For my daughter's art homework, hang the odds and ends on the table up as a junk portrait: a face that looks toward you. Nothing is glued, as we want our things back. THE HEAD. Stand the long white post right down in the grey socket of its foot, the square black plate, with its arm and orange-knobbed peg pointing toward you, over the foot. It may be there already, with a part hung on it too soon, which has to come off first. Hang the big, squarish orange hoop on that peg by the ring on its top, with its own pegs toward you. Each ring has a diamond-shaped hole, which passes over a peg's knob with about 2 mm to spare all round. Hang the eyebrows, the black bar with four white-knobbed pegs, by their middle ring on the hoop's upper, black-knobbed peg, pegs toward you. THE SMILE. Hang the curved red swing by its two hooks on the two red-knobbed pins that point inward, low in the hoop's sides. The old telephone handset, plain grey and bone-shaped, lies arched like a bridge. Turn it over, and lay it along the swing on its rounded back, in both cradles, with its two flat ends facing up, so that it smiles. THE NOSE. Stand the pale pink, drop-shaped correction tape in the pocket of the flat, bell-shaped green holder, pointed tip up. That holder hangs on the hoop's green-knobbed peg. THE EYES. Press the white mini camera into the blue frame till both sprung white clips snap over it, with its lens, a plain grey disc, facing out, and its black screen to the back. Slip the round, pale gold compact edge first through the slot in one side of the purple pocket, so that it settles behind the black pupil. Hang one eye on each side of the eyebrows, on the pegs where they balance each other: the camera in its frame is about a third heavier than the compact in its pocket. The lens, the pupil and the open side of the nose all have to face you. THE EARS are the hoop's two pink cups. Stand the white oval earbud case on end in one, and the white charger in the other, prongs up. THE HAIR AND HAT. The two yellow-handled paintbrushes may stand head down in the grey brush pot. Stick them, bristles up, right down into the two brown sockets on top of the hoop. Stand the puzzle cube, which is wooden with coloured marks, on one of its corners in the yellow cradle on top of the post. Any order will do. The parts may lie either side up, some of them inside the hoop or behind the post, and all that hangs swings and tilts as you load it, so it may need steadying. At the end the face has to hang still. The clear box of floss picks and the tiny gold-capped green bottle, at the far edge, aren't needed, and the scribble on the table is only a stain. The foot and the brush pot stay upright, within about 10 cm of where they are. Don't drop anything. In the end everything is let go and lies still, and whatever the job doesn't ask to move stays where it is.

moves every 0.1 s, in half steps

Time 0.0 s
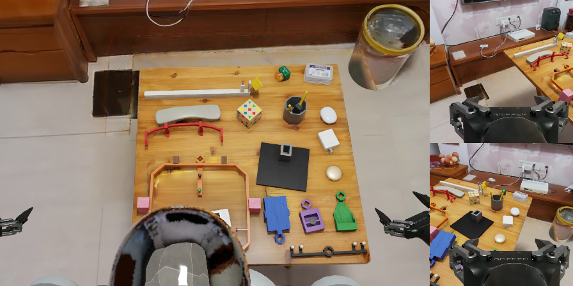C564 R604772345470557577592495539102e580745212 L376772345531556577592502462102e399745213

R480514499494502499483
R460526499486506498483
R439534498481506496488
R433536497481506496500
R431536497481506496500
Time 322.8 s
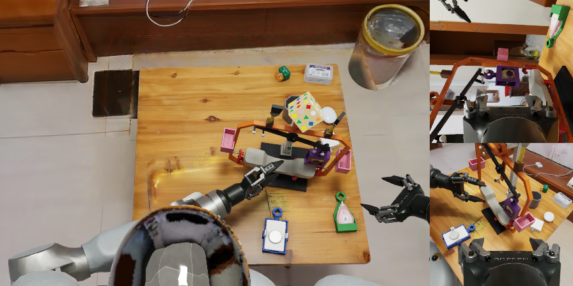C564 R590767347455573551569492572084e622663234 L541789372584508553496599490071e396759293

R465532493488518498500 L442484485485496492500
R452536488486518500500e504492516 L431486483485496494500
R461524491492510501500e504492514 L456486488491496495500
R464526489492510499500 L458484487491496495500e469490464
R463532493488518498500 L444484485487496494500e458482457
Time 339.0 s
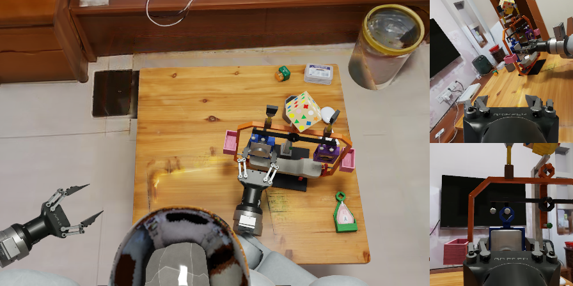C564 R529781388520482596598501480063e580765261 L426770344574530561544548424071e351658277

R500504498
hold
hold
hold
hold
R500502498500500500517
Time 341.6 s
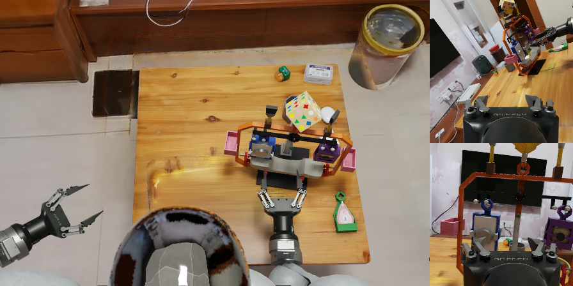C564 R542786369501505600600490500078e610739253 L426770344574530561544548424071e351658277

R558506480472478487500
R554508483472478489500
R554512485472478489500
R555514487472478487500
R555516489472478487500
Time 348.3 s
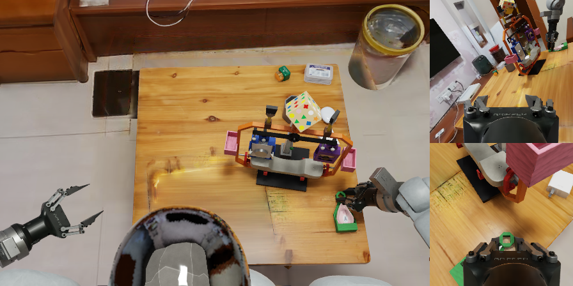C564 R588826365462586533566501575026e627711266 L426770344574530561544548424071e351658277

R494444503510500499490
R484444504518500500490
R469456496524500499490
R462462499532502498490
R453466494534502500490
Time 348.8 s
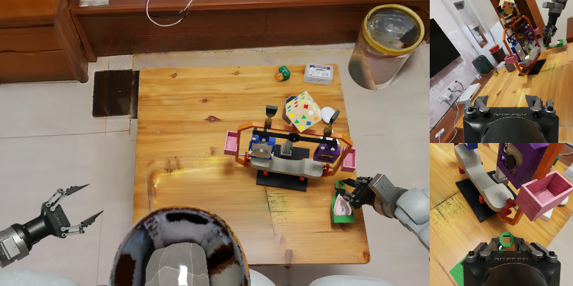C564 R583813369465577554568481571026e630698263 L426770344574530561544548424071e351658277

R453468494534502500490
R455468494532502500490
R455468494532502500490
R455468496534502500490
R455468496534502500490
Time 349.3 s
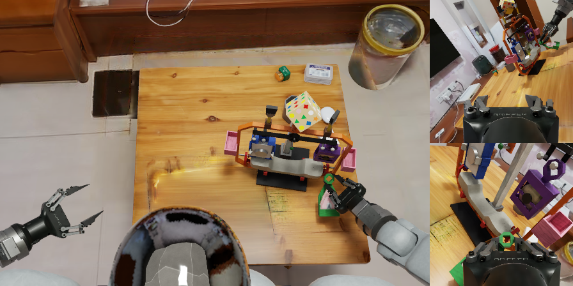C564 R574803371468555578569458558026e630695261 L426770344574530561544548424071e351658277

R453468496534504502490
R453468498534504502490
R456470500534504502490
R458468501534504502490e481568466
R460470501534504500490e477574463
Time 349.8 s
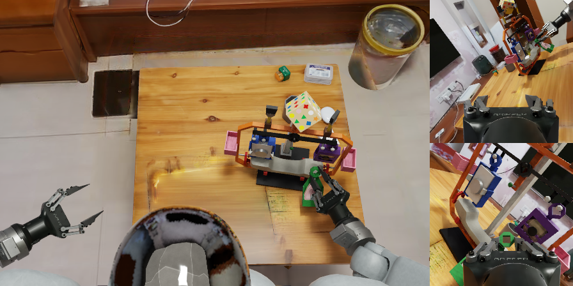C564 R564794372470528591570442541026e628707257 L426770344574530561544548424071e351658277

R466468502534506500490
R466468504534506502490
R466470504534504502490
R467470506536504499490
R469466510536506499490
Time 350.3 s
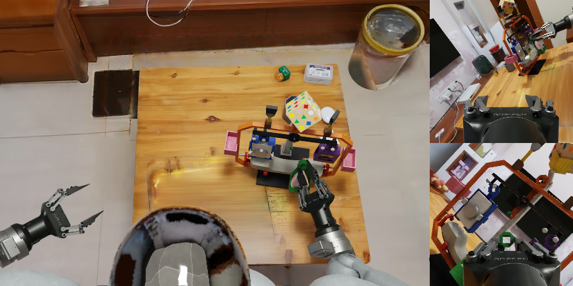C564 R554784374474496596570431516026e620726251 L426770344574530561544548424071e351658277

R467468508534506502490e445582483
R467468508536506501490e442580487
R471468508536506499490
R469468510536506499490
R485482508520504501490
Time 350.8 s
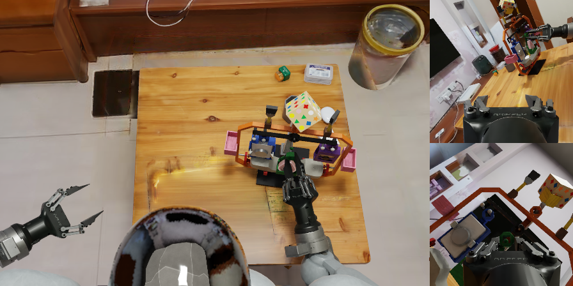C564 R545774375478463590570429488026e606745250 L426770344574530561544548424071e351658277

R497500504
hold
hold
hold
R505500507
R508500517496502501490
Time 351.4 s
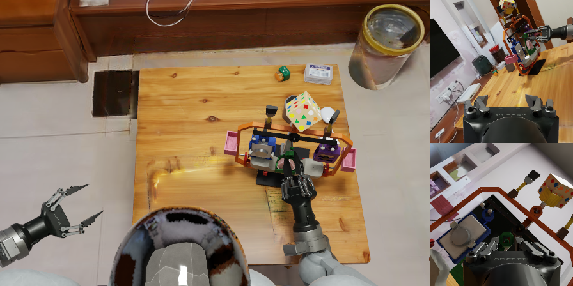C564 R545774376479462590570430487026e604747251 L426770344574530561544548424071e351658277

R506500513
R500494502
R501496508
R502498518
R503496522
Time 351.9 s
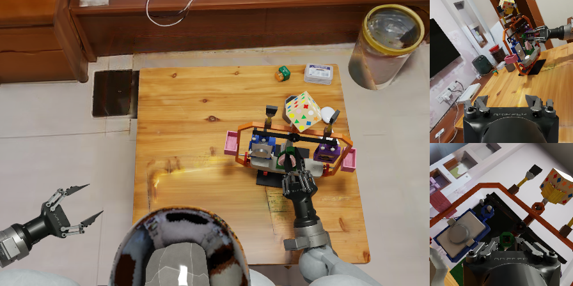C564 R546774380479464591570430488026e604747252 L426770344574530561544548424071e351658277

R503498520
R502500512
R504500512
R502500512
R502498514
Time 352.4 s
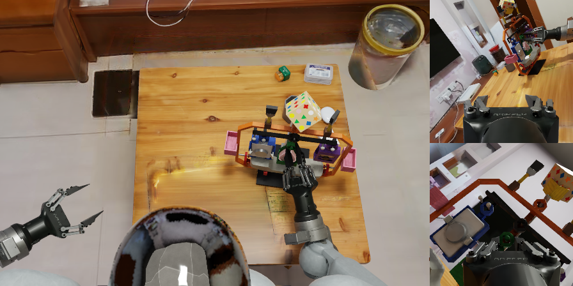C564 R546774383479464591570430488026e604748254 L426770344574530561544548424071e351658277

R501498510
R503498506
R500500502
R500506500
R500510498
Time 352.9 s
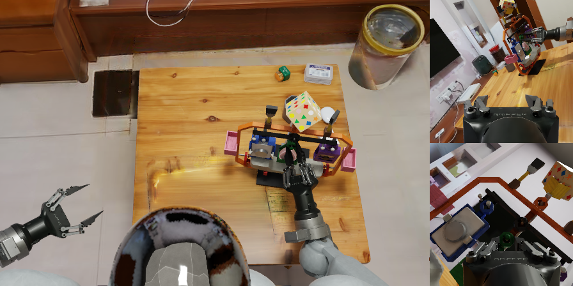C564 R546775384479464591570430488026e604748255 L426770344574530561544548424071e351658277

R500508498
R498504500
hold
hold
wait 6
R500500498500500500514
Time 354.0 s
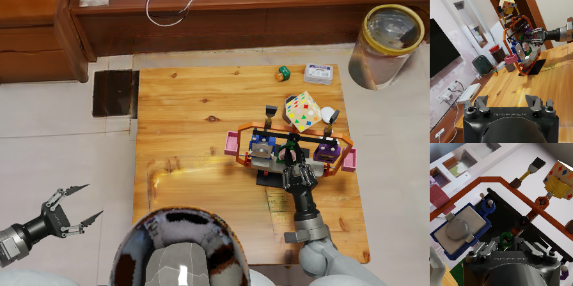C564 R546776384479464591570430488027e603749255 L426770344574530561544548424071e351658277

R500500498500500500510
R500500498500500500508
hold
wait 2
R505508479
R509516461
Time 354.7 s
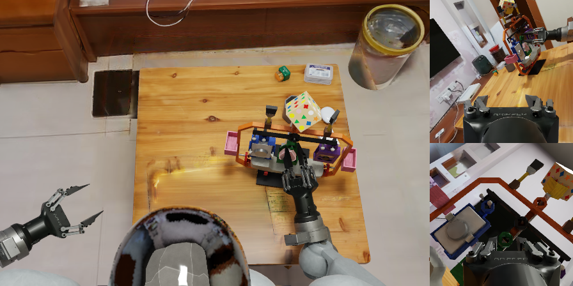C564 R547776381480463591570430487035e604748254 L426770344574530561544548424071e351658277

R519518447501496496500
R527510442503494490500
R543498446507492479500
R550486451511490472500
R543488472507494477500e528462486
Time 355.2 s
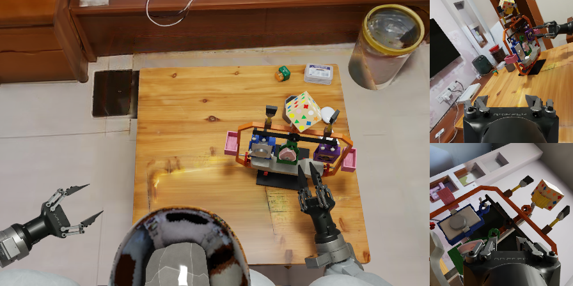C564 R555775368468461586560421487035e611738250 L426770344574530561544548424071e351658277

R545498476507494475500e522466485
R556500468510492470500
R552504481507496477500
R549514488505498477500
R556522483508496471500
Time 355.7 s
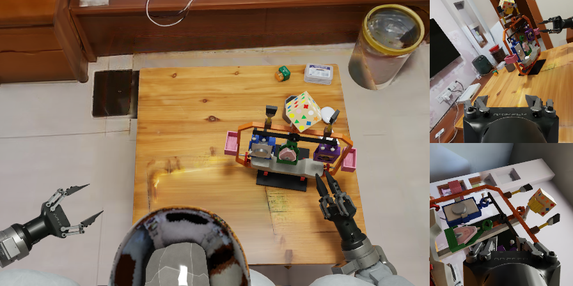C564 R564775362456462582546412484035e616731249 L426770344574530561544548424071e351658277

R553520491505498475500e505490491
R552526499503498475500e497502490
R558534498504500471500
R559534500505502475500
R554534509505500475500
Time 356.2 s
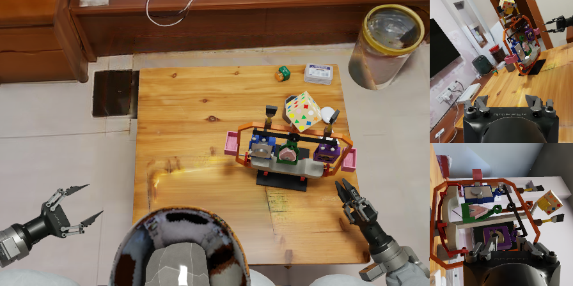C564 R577783360446470579524405481035e617730249 L426770344574530561544548424071e351658277

R556542515504500471500
R554538515503502473500e491518507
R551540518503502473500e489520508
R556544525502502469500
R548532524503502475500
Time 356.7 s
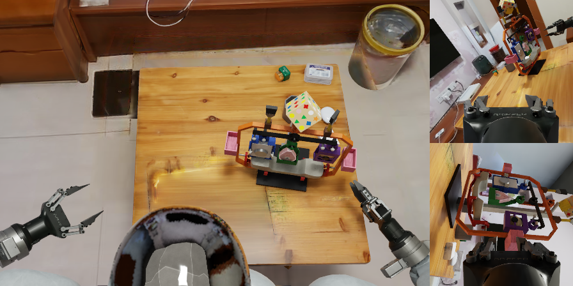C564 R588794363439483577499402479035e615734253 L426770344574530561544548424071e351658277

R544530531503502473500
R545540534502502466500
R536524528501502476500
R532520532501500476500
R534530542500498466500e499504524
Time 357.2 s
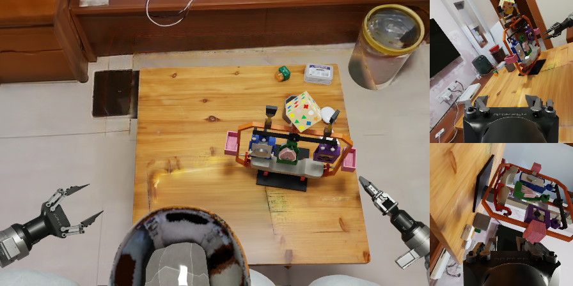C564 R597803370436500577473406478035e616735260 L426770344574530561544548424071e351658277

R540520557503500461500e503498526
R536512562503502461500
R526510563501500460500
R521502566501498462500
R513496569501496462500
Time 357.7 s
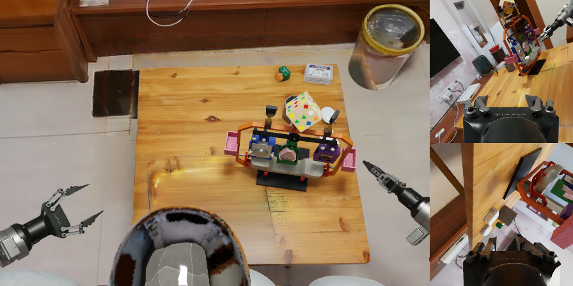C564 R604809385440524576441422478035e618732266 L426770344574530561544548424071e351658277

R509494569501496462500
R503488572501496462500
R500490575501496462500
R494488575501494462500
R490490576501494464500
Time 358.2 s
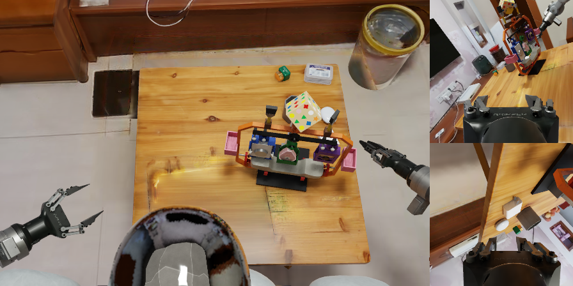C564 R606810403450545573418448476035e619728273 L426770344574530561544548424071e351658277

R484492575501492464500
R477498574501492464500
R465504569502492466500
R461508558502492469500
R467506541501492480500
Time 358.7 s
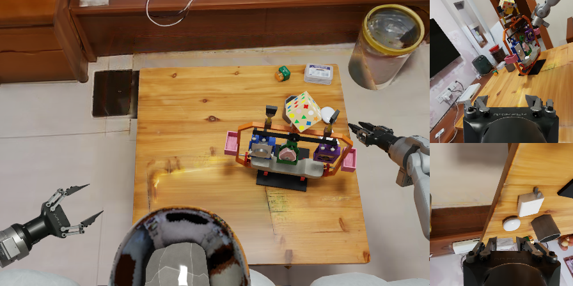C564 R600812418461560570408476470035e617729283 L426770344574530561544548424071e351658277

R473510526502494486500
R478514519502496488500
R476516513501494490500
R477510513501496492500
R485506512501498494500
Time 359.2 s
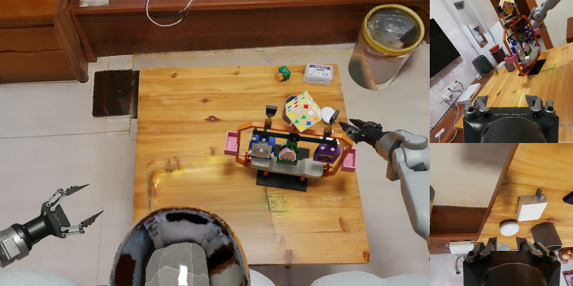C564 R595816421465563569407486466035e615731287 L426770344574530561544548424071e351658277

R487506510501496496500
R489502509
R493504509501500496500
R495504507501500494500
R489502508
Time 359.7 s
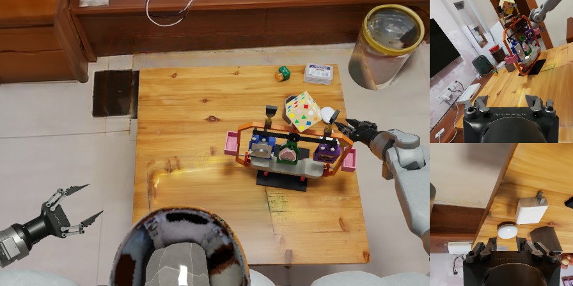C564 R593818423466564569407490464035e614732288 L426770344574530561544548424071e351658277

R491500507502498498500
R497500506
R501498504
R503498504
R501498504
R501498504
R501498504
R503496504
R503496504
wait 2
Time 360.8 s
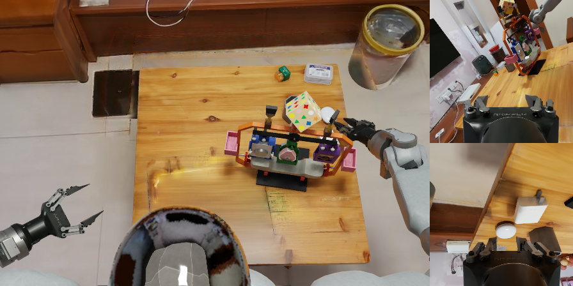C564 R592819423466564569407491463035e613733289 L426770344574530561544548424071e351658277

R496510513500502500527
R489524522500504500527
R481530527500502500518
R485526524500502500505
R491520521
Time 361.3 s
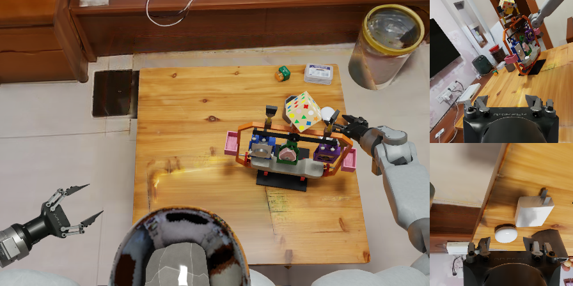C564 R589823428467564569407491465061e609736294 L426770344574530561544548424071e351658277

R495512511
R497510508
R498510512
R493510511
R493508509
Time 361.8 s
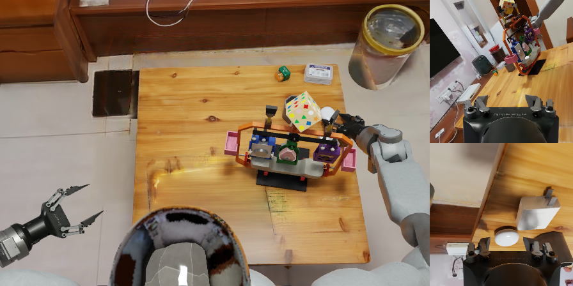C564 R588827431468564570407491465062e606738297 L426770344574530561544548424071e351658277

R497506508
R495506509
R497506508
R497506506
R499504504
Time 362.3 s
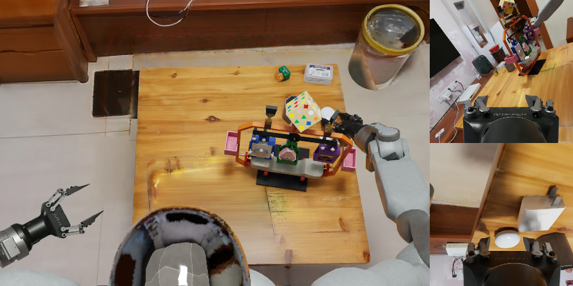C564 R587828433468564570407491465062e604739299 L426770344574530561544548424071e351658277

hold
hold
hold
hold
R498500500500500500460
R498500500500500500460
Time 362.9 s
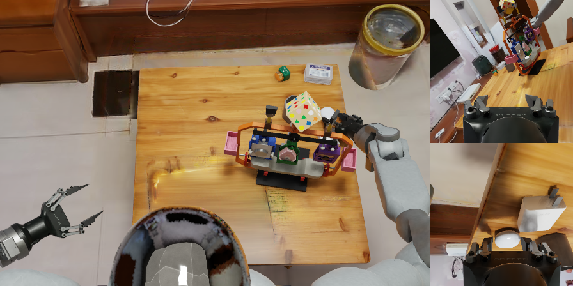C564 R587828433468564570407491465049e604739300 L426770344574530561544548424071e351658277

R498500500500500500460
R500500500500500500460
R500500500500500500460
R500500500500500500460
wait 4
R500478500
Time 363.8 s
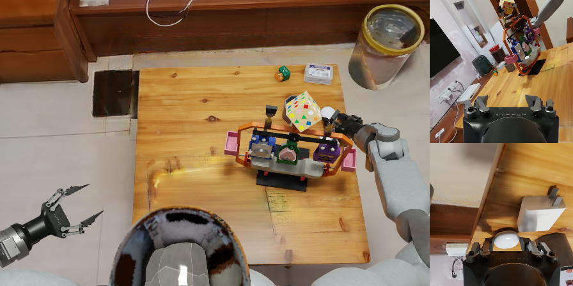C564 R587828433468564570407491465047e604739300 L426770344574530561544548424071e351658277

R500456500
R503432492496506503490
R504424481491510507490
R500418470485516512490
R503418463482522516490
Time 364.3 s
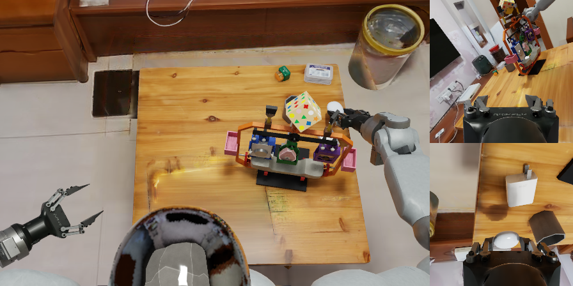C564 R588812428471569566404481478047e612733292 L426770344574530561544548424071e351658277

R499424464480522517490
R502432467480524517490
R498440472480524517490e523470487
R500448472480522517490e522466495
R505452475479522513490
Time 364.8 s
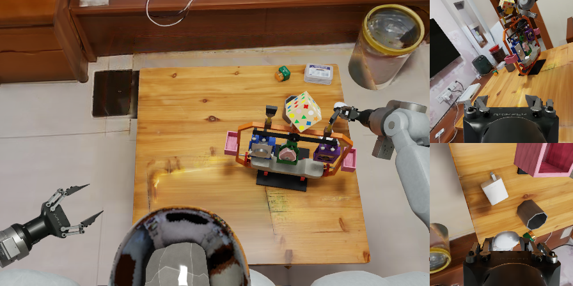C564 R589798420473578557407464506047e617727288 L426770344574530561544548424071e351658277

R503456479480522515490
R499460480478522517490e524444513
R507464479477524513490
R507466479479524513490
R501468478480524515490
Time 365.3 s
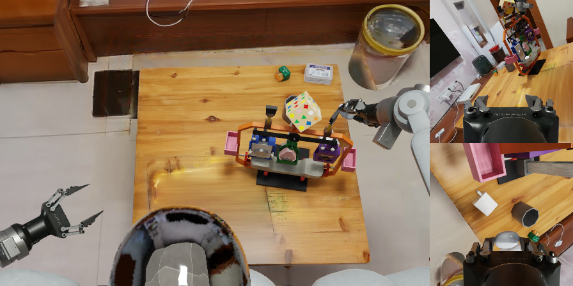C564 R589790413473585546418455535047e621719290 L426770344574530561544548424071e351658277

R503468477478524515490e511464511
R503466479478524515490e513460510
R511470474477524513490
R511474472479526513490
R508474471480526515490
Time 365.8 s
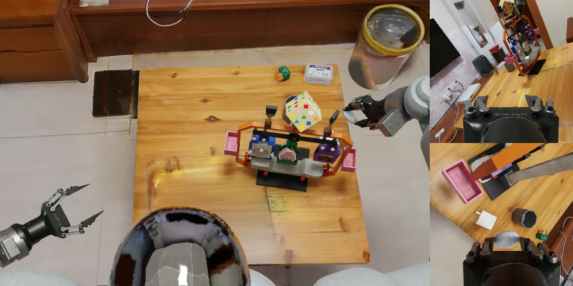C564 R588783406469589534436454562047e623713292 L426770344574530561544548424071e351658277

R506472469478526515490
R508472469477526513490
R508470467480526515490
R507472465480528515490
R507474463479528513490
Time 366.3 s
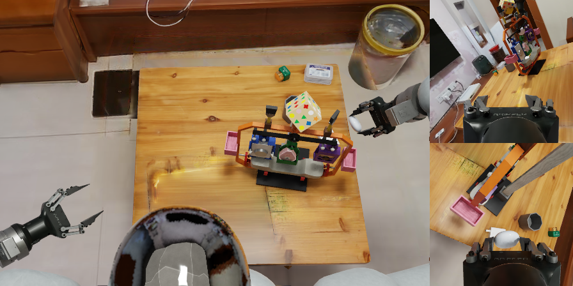C564 R589776397463590524461462584047e624709290 L426770344574530561544548424071e351658277

R503474461480526515490
R503474459480526517490e514470480
R505478459480526517490e515466478
R506482457480526515490
R501486458480526517490
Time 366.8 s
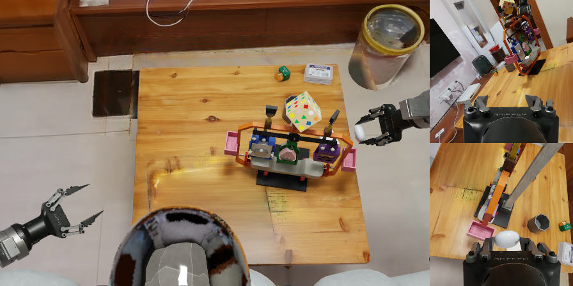C564 R589771388455588517486474595047e627704286 L426770344574530561544548424071e351658277

R497490458480524517490
R499498474487514510490
R497500478489510509490
R493500475488514514490
R499502476488516514490e508480483
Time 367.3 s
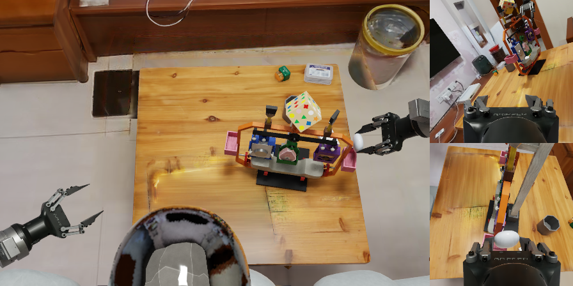C564 R586770380445583513505487599047e628702281 L426770344574530561544548424071e351658277

R502502486493510507490e505482489
R505502489495506505490
R497500490495506509490
R498504488493508509490
R500506488493508507490
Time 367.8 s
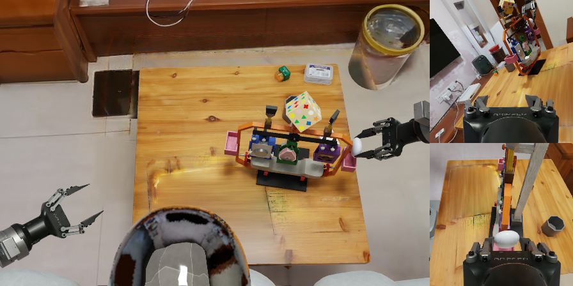C564 R585770377440579513512493599047e629700279 L426770344574530561544548424071e351658277

R500504488495508507490
R498504488495508507490
R501506490495504505490
R499504494
Re502490502
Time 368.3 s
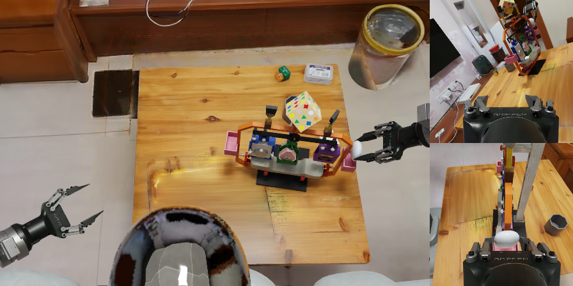C564 R585771376438577512516497599047e629699278 L426770344574530561544548424071e351658277

Re502490500
R504498501
R504496501
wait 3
R500504502502504498490
R500508502501508496490
